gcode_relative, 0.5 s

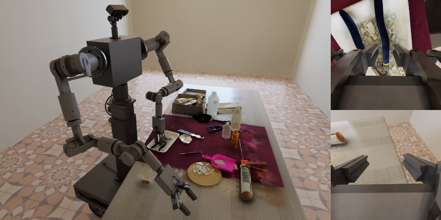R 744 -455 132, 74 -1 -67, 2 -100 3, 74. L 311 44 27, 0 -4 -100, -95 30 -1, 34. Base. Camera 925 -1080 910, -40 81 -44, 90 44 0

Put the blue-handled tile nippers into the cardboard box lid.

T2 G91 G1 X-0.2 Y-5.3 Z3.4 A0.0 B-0.5 C0.2 S0.0
